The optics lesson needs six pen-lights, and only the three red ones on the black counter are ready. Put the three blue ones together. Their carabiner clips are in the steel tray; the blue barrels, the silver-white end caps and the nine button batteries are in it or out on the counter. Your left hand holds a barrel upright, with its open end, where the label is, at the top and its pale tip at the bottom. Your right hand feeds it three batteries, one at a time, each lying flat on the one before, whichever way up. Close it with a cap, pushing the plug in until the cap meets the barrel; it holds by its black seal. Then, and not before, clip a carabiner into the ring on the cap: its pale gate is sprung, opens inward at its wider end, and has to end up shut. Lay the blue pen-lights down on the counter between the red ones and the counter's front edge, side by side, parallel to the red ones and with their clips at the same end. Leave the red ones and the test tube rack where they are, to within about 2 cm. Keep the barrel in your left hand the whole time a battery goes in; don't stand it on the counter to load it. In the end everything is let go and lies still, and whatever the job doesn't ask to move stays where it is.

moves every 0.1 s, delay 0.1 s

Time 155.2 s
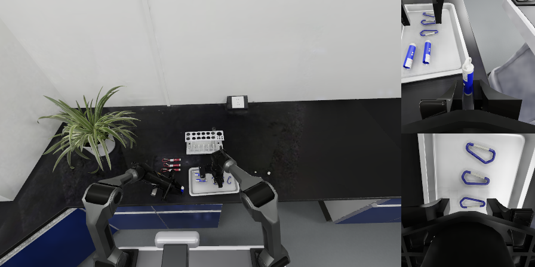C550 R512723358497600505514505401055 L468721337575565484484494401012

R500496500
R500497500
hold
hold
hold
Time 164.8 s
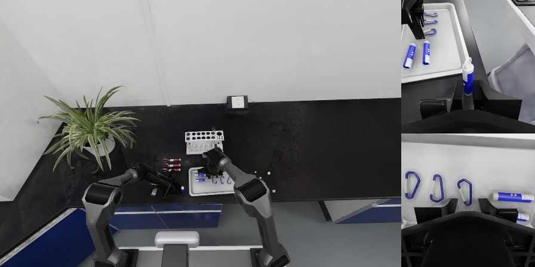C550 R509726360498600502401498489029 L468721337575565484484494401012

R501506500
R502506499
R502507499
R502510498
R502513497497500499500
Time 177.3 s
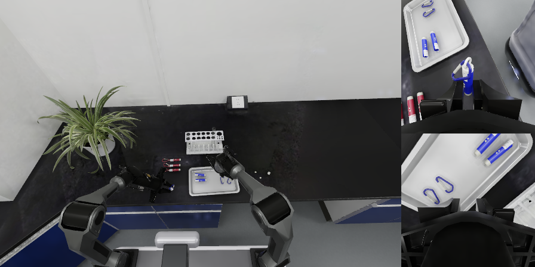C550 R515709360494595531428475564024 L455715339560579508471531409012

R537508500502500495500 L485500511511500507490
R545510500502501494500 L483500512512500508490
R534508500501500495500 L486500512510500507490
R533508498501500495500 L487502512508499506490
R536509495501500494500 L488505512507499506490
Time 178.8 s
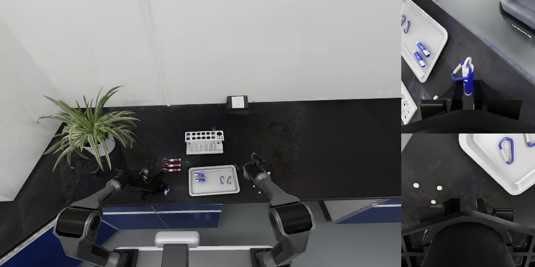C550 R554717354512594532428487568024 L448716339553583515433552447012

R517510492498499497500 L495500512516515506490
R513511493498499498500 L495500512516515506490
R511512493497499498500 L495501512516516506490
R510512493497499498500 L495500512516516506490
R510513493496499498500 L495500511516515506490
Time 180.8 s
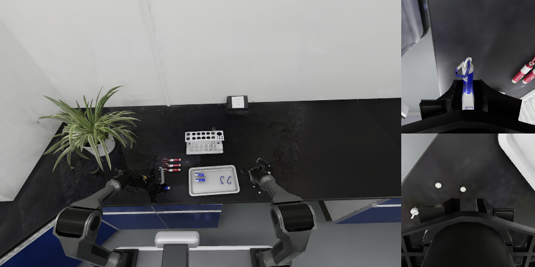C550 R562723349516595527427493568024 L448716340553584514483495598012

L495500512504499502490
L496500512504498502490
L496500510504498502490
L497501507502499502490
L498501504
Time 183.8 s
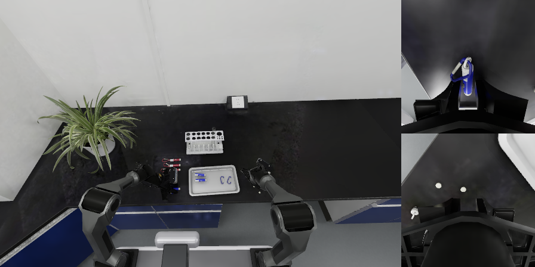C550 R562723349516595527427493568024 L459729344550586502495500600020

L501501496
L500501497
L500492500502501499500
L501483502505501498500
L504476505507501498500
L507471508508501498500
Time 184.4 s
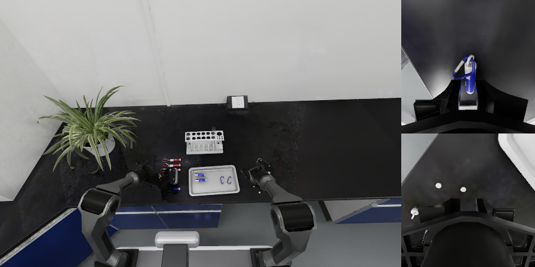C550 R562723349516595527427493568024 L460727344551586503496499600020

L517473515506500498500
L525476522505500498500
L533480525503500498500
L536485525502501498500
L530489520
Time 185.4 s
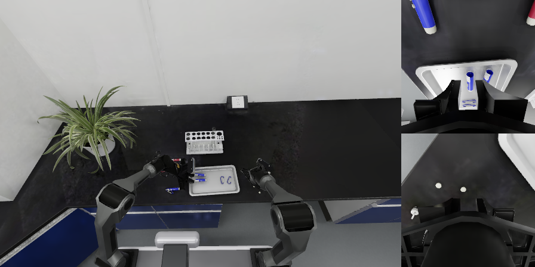C550 R562723349516595527427493568024 L483720355553585504500495600020

L523487514503499498500
L519486513503499498500
L513485512504498498500
L511486511504498498500
L510486511504498498500
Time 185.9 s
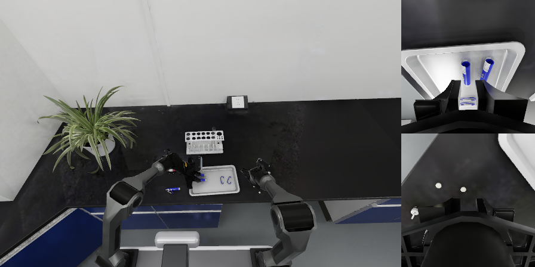C550 R562723349516595527427493568024 L490722356552585502501497600020

L511486511504498498500
L511486511504498498500
L511485511504499498500
L510485511504499497500
L507484511505498497500
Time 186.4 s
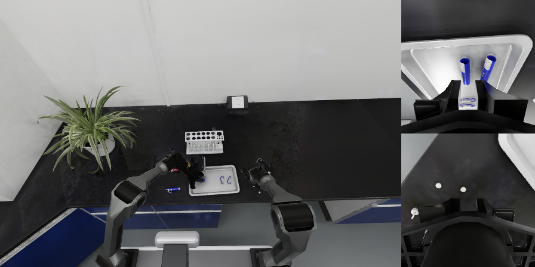C550 R562723349516595527427493568024 L494724357552586501501499600020

L505482511505498497500
L504481511505498497500
L504481511505498497500
L504481511505498497500
L504481511505498497500
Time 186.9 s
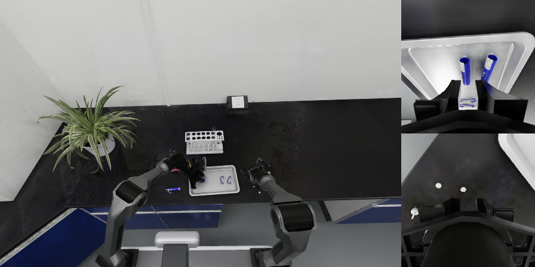C550 R562723349516595527427493568024 L494724357552586501501499600020

L503484509505499498500
L501487506504499498500
L500491504
L500495503
L500499503
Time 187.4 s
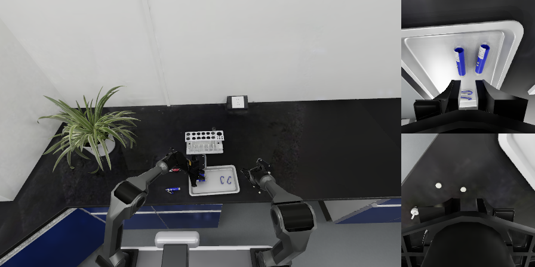C550 R562723349516595527427493568024 L495720358553585504500496600020

L500500502
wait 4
L499504498499500501500
L499506495
L498508494
L498510493498500501500
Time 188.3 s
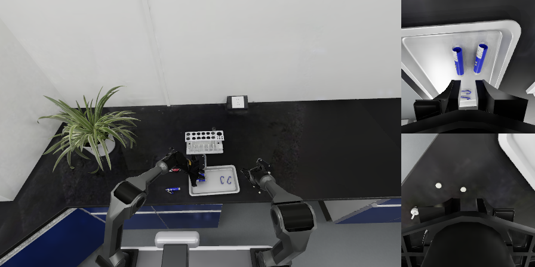C550 R562723349516595527427493568024 L495720359553585505499495600020

L499509492497501501500
L500508492
L500507492
L501506493
L501505495
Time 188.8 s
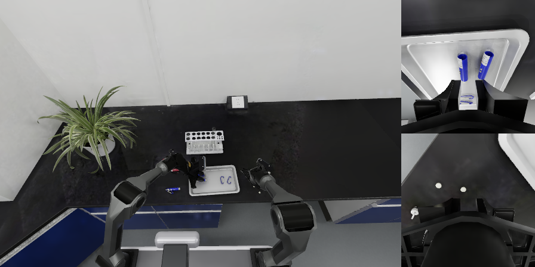C550 R562723349516595527427493568024 L494722357552585503499496600020

L502503495
L501503495
L501504495
L501503496
L501502498
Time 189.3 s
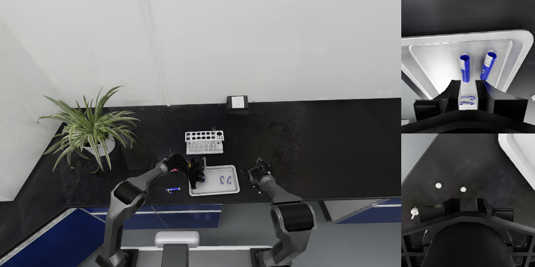C550 R562723349516595527427493568024 L494723357552585503500497600020

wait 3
L499506499499500501500
L499510498498500502500
L498513498497500502500
L498515497497499502500
L498514498497499502500
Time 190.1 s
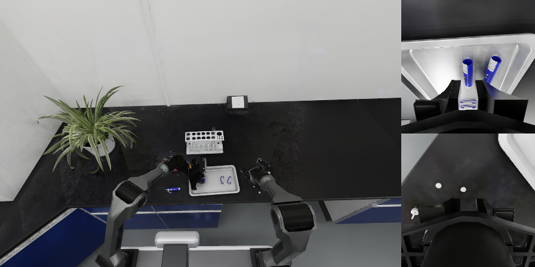C550 R562723349516595527427493568024 L494725356552586501500498600020

L498513498497499502500
L498510499
L499506499
L499506499499499501480
L499506499499500501480
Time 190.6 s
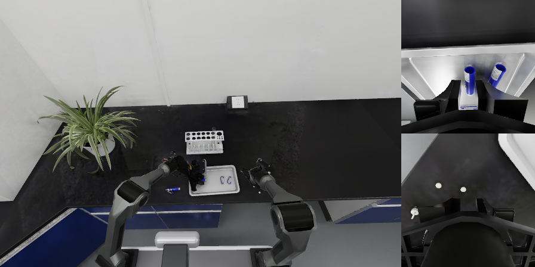C550 R562723349516595527427493568024 L494728355551586500500500600016

L498506499498500501489
L498506499498500501489
L498505499498500501489
L498505499
L498505499
L498505499
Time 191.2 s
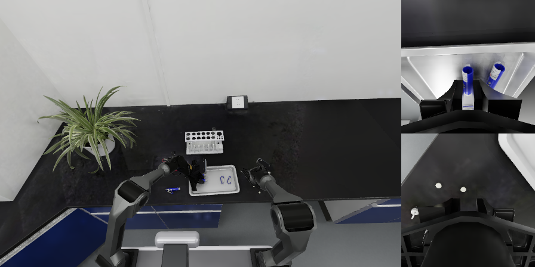C550 R562723349516595527427493568024 L494728356551586500499500600012

L498505499
L499491500502500499490
L499477501504501497490
L488473496500499496490
L477469491497498494490
R500505499498500500500 L469473486493496492490
R501511497496500500500 L464480483489495491490
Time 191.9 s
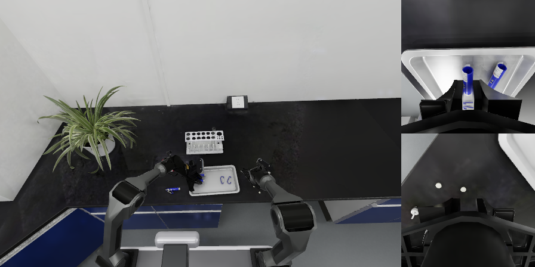C550 R562723349516595527427493568024 L490724353553585498497504600012

R501511497496500500500 L473486485491497493490
R501513496495500500500 L474489482489496492490
R501515496495500500500 L473489477486495490490
R501512497496500500500 L481489480489497491490
R500511497496500500500 L483489481490497490490
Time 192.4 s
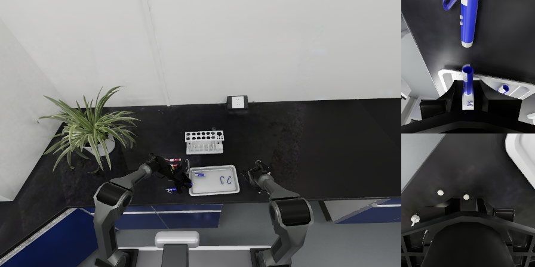C550 R562727348517596522427497568024 L477722347560579490489520597012

R500511497496500500500 L483488480489496488490
R500508497 L484488476488496487490
R500507498 L486489478488496487490
R500507498498500500483 L492493482490498489490
R500507498498500500483 L496497484490500491490
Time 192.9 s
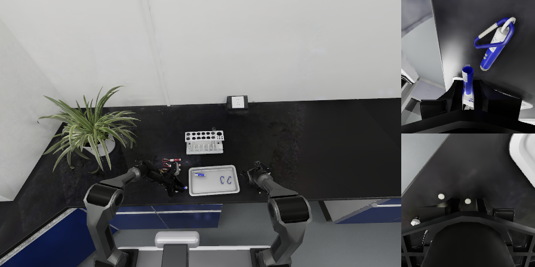C550 R563729347517596520427499568019 L469722341569571487482534592012

R500507498498500500493 L500496487481491495490
R499507498 L502495488471481498490
R498492501503500501500 L503494489460470502490
R496477504507499501500 L504494490453464503490
R496478503507499501500 L503494490465475501490
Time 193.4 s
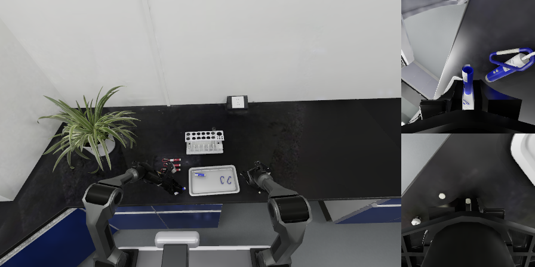C550 R563728347517596521426499568007 L467722340572568486460557572012

R485475509506496502500 L503493490467476501490
R475476512504492502500 L503494490465475501490
R473477513503492502500 L503494491466476501490
R468476515503490502500 L503493491467476501490
R464477515502489502500 L503493491467477501490
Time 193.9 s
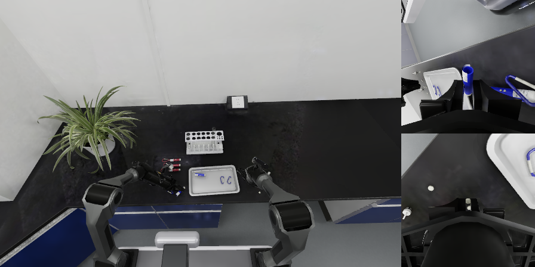C550 R557721350514595526422494563007 L467722340573568487435573521012

R459478515501488503500 L503494491466475502490
R457481513500487503500 L503494491465474502490
R455484511498486503500 L503493491464474502490
R454485509498486503500 L503494491465474502490
R453486507498486503500 L503494491465474502490
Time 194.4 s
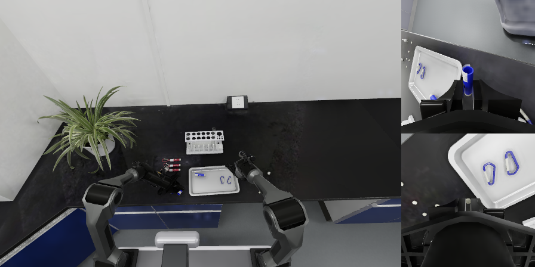C550 R541715355507596527413493549007 L468722339573568487433565464012

R453486505498486503500 L503494491465474502490
R452486503498486504500 L503494491464474502490
R452486500498486504500 L503493491464474502490
R452486498498485504500 L503493491464474502490
R452486497498485504500 L503494491464474502490
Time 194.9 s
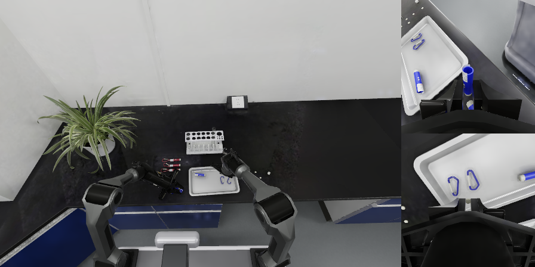C550 R523712357499597523405492532007 L468722339572568488454534418012

R452486494498485505500 L503494491469478502490
R452485492497485505500 L503494491474482501490
R451484490497485505500 L503494491477485500490
R452484488497485505500 L503494491484491499490
R452484485498485506500 L502493492490496498490
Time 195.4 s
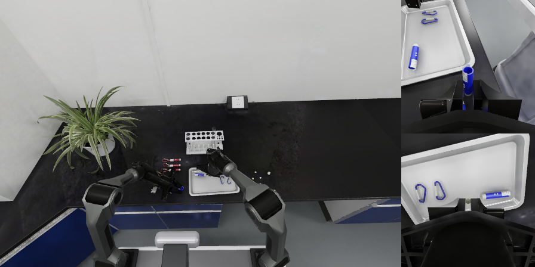C550 R507711355493598517402490514007 L468722339572568488480504402012

R453484484498485506500 L502494491494500497490
R453483482498485506500 L502494492495501497490
R455483481497485506500 L503494491496501497490
R461484482498487506500 L503493491496501497490
R466484483498488506500 L503494492496502497490
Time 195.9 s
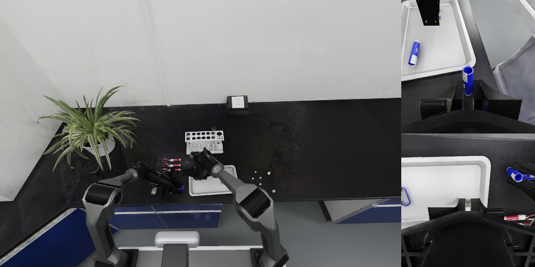C550 R488709348486599509401486493007 L468722339572568487485498401012

R471484486499490505500 L502495494497501497490
R474484487499491505500 L501496496
R477485488499493505500 L501498499
R483485490499495505500
R485486492500496505500
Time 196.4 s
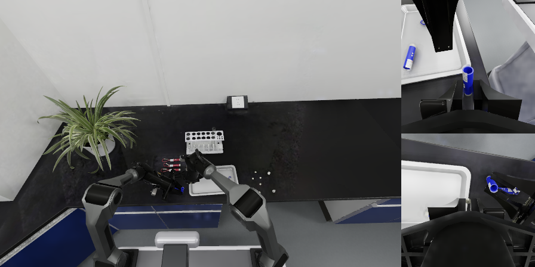C550 R479709344483598504403484482007 L469720337574566485483495401012

R486486493500496505500
R484487493500496504500
R484487492500496504500
R484487492500496505500
R486486493500496505500
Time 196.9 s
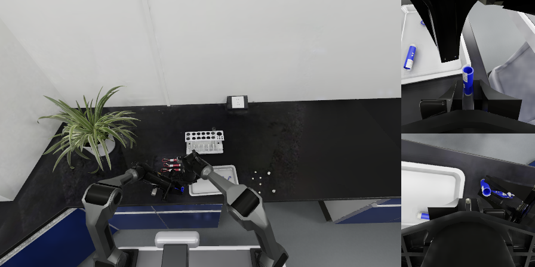C550 R476710343483599503404484479007 L469720337574566485484495401012

R488485494500497505500
R490484495500498505500
R492484495500499504500
R492484495501499504500
R492483495501499505500
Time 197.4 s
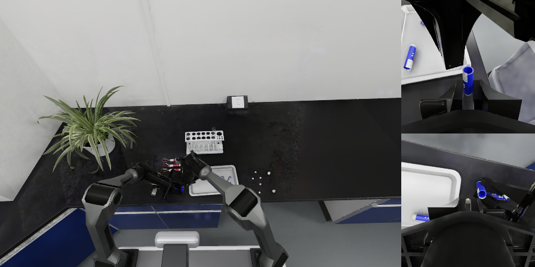C550 R475710342483598502404484477007 L469720337574566485484495401012

R493484496501499505500
R494484497501499504500
R496487498501499503500
R498491499
R499496499
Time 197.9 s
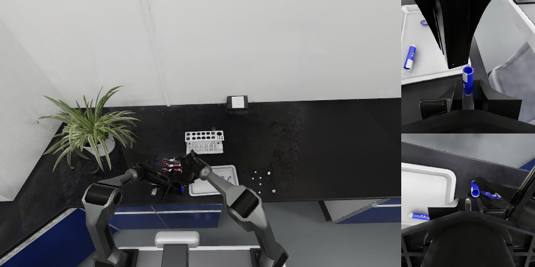C550 R473707342480598502405481477007 L469720337574566485484496401012

hold
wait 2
R496504497501500501500
R493506494
R492509494502501501500
R493510494
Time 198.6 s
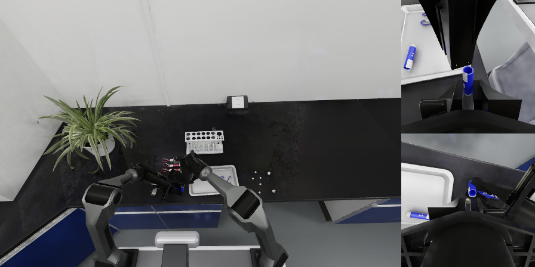C550 R472707340478598503405480475007 L469720337574566485484496401012

R496508497
R499505500
R502504502
R502504502
R502503502
R502503503
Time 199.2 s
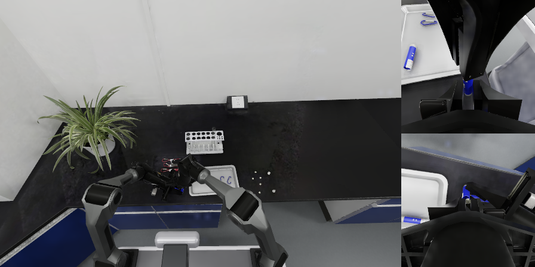C550 R470708338478597503405479475007 L469720337574566485484496401012

R502506502
R502508502499501499500
R502509501
R502511501498500498500
R502511502
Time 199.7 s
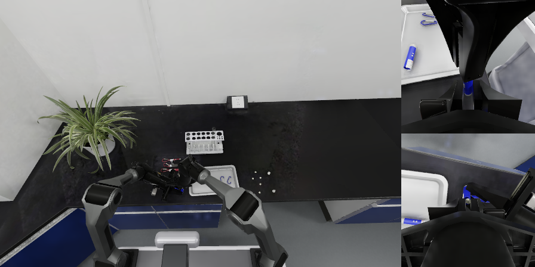C550 R470709338478597503405479476007 L469720337574566485484496401012

R502510502
R502508502
R502506502
R502505502
R502505502
R502505502
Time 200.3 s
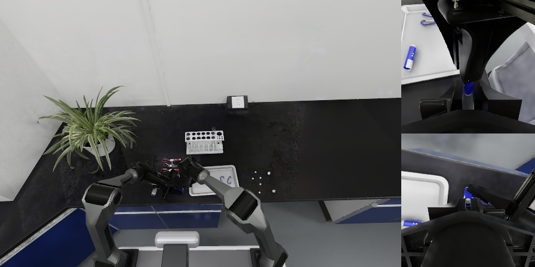C550 R470711338479598502405480476007 L469720337574566485484496401012

R501504501
R501504501
R501503500
R501502499
R501502499
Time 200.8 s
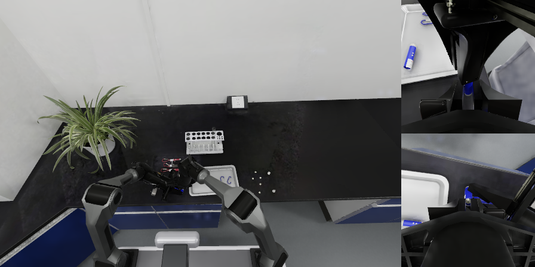C550 R470711339479598503405480476007 L469721337574566485484495401012

R501502499
R501502499
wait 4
R500498500
R500496502
R500496502
R500496501
R500496501
R500496501
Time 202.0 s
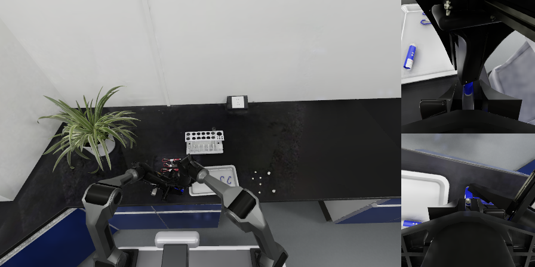C550 R470711339480598501405480476007 L469721337574566485484495401012

R500496501
R500496502
R499497501
R499497501
R500497501
R500497501
R499498501
R499498501
R499498501
R499498501
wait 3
R500499501501500501508
R500499501501500501508
R500499501501500500505
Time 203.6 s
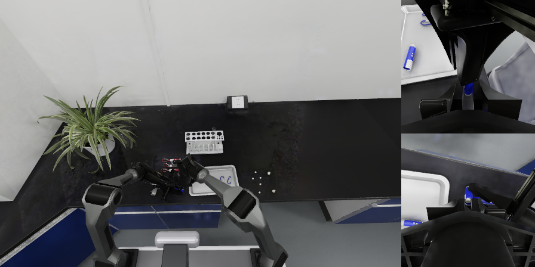C550 R470711339480598501405480477012 L469720337574565484484495401012

hold
R499499498
R498499498
R498499498
R498499498
R498492498501500502500
R498485499502500503500
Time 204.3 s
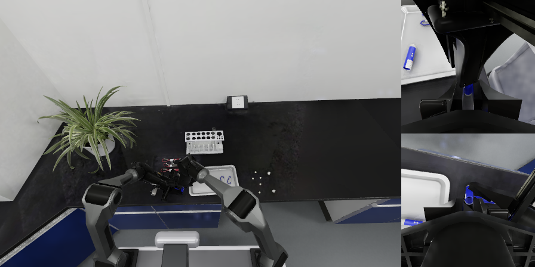C550 R470711339480598502405481477014 L469720337574565484483495401012

R506485504503502503500
R514488509503505501500
R525496518503509500500
R534501525503512499500
R526504521502510499500
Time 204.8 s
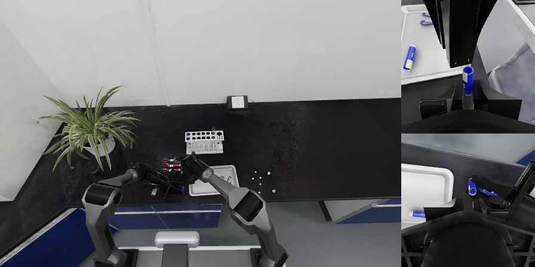C550 R474705342477597507404479481014 L469720337574565484483495401012

R528505521502510498500
R531506521502511498500
R534507522503512497500
R538507523503513497500
R539508523503513497500
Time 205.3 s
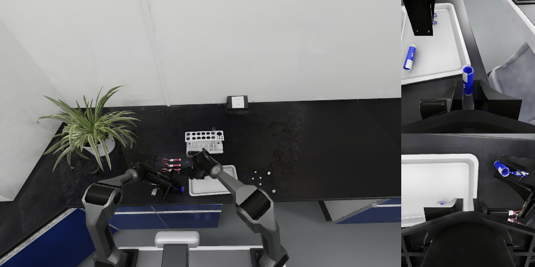C550 R486707350481597514402482495014 L469720337574565484483495401012

R541508523503513497500
R543509522503513497500
R544509521503513497500
R545509520503513497500
R546510517503513497500
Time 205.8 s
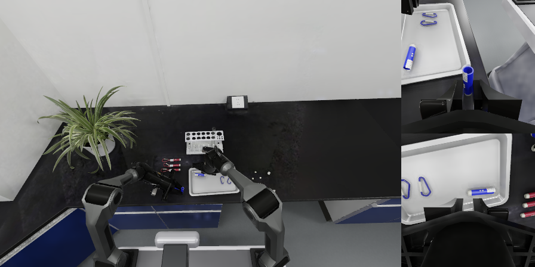C550 R502709358488597520402485512014 L469720337574565484483495401012

R546510515503513496500
R546510514503513496500
R547510513503513496506
R548510511503512497506
R548511509503512496500
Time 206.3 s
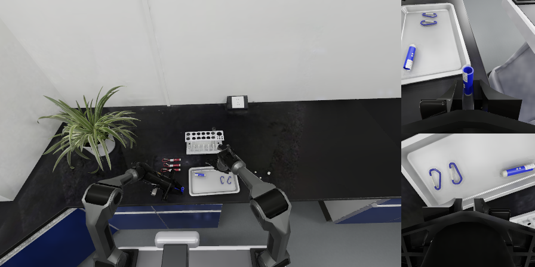C550 R520711362495597525405488529018 L469720337574565484483495401012

R548511507503512496500
R548512505502512496500
R548512504502512496500
R548512502502512496500
R548513499502512496500
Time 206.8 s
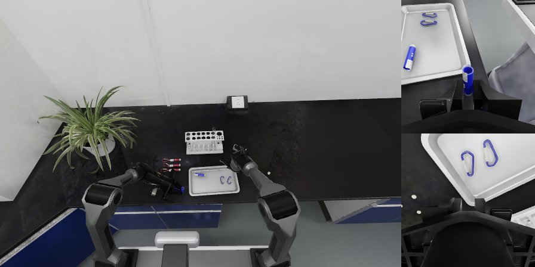C550 R538714364503596529411490545019 L469720337574565484484495401012

R547513498502511496500
R532510499501507497500
R528510499500506497500
R526510497500505497500
R527511496500505497500
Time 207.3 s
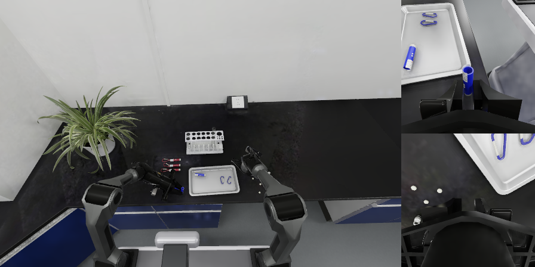C550 R551716363509595530417490555019 L469720337574565485484495401012

R525511496500505497500
R519510498499503498500
R515511499499503498500
R513512498498502498500
R512513498498501498500
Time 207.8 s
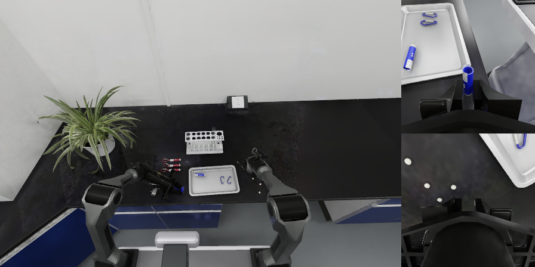C550 R558718361513594530421491561019 L469720337574565485484495401012

R512514498497501498500
R512515497497501498500
R512516497497501498500
R510516497497501498500
R508514498497500498500
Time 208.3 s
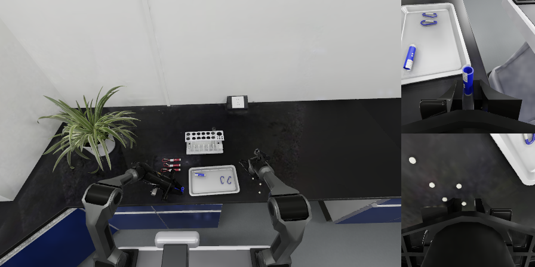C550 R561719361514594530423491563019 L469720337574565485484495401012

R506513498497500498500
R506513498496500498500
R505513498496500498500
R505512498497500498500
R504509499
